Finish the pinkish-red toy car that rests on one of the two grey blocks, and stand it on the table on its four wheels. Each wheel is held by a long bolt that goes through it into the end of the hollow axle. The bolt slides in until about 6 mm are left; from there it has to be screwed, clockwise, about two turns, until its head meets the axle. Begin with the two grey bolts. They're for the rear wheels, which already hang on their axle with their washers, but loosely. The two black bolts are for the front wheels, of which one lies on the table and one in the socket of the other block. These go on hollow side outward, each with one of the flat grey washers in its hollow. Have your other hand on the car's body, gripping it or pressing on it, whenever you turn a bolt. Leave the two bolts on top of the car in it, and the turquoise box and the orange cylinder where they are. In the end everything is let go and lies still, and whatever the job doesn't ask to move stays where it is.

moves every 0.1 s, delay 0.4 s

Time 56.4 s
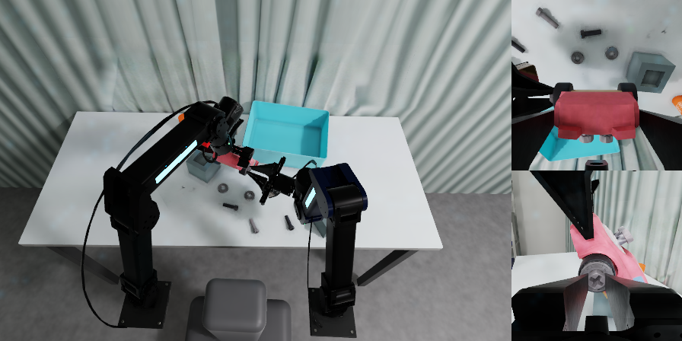C557 R492698375409500542542495591020 L477688379511596526409499541093

R502499500581501462500 L497500501
R501499501607501449500 L497500501
R501498501614501446500 L497501501
R501498501615501445500 L497500501
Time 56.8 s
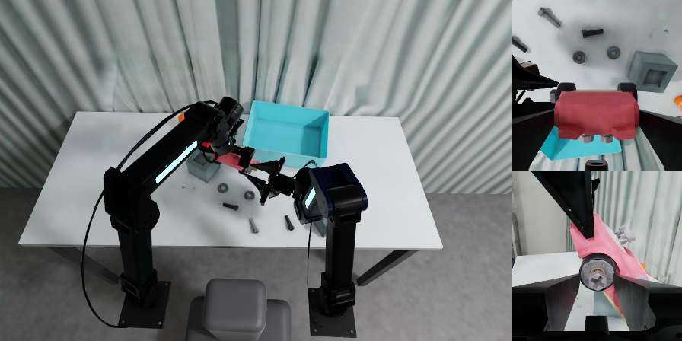C557 R492698375409500541541489590038 L478688379512596526409500541093

R501498500616500444500 L497500501
R501497500617500444500 L497500501
R501497500617500444500 L498500501
R501498500617500444500
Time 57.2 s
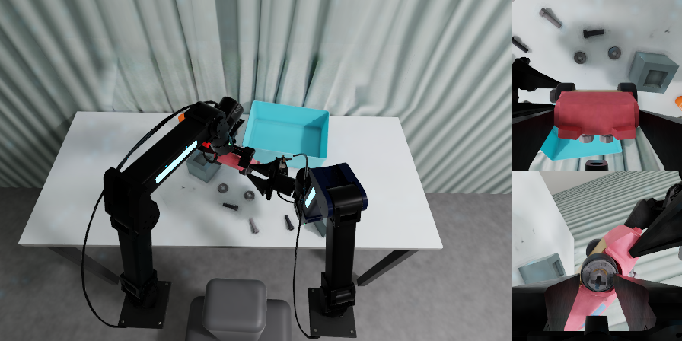C557 R492699376409501542505401512039 L478688379512596526409501541093

R501497500616500445500
R501497500616500445500
R501497500616500445500
R500499499615500445500
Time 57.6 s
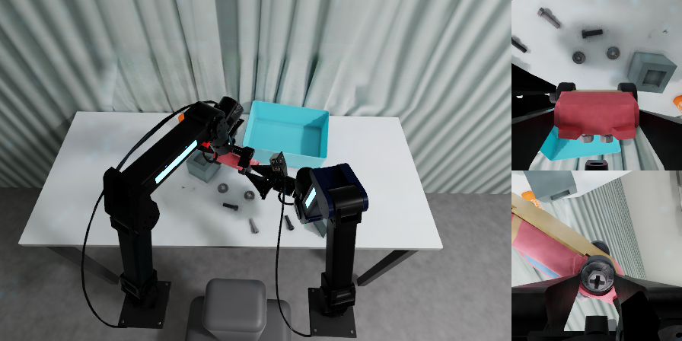C557 R493699377409501542458485410039 L478688379511596526409500541093

R500500499614501445500
R500499499614501445500
R501499500615501445500
R501499500575500464500
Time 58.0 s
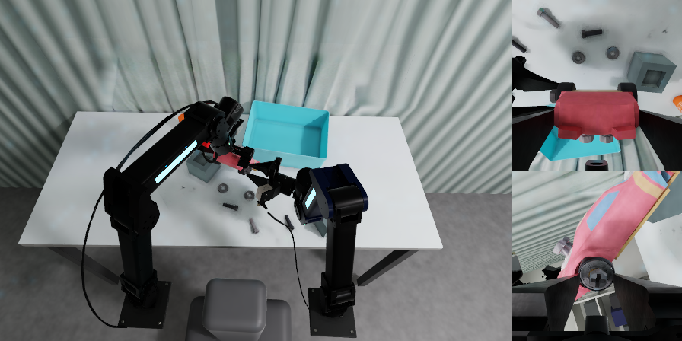C557 R493697376410500543494599486039 L478688379511596526409500541093

R501499500535500483500
R501499499510500495500
R501499499503500498500
hold
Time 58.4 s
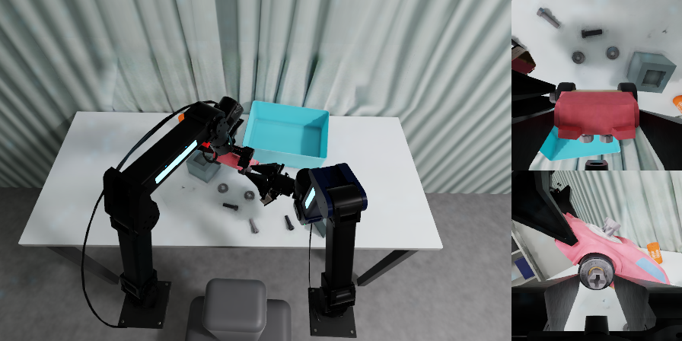C557 R492698375409499542541525588039 L478688379511596526409500541093

hold
hold
hold
hold
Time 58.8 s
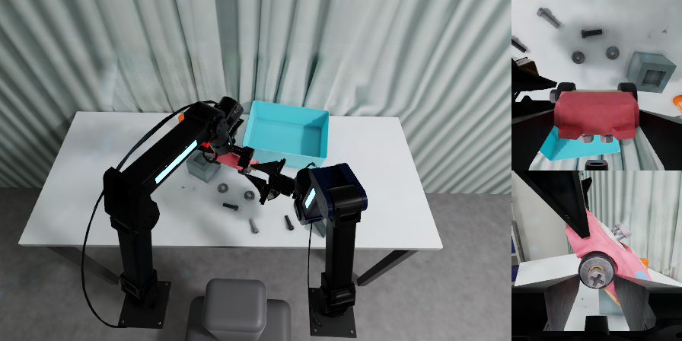C557 R492698375409500542542504591039 L478688379511596526409500541093

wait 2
R500500500500499501461
R499500500500499501461
R499500499500499501475
R499500499500500500482
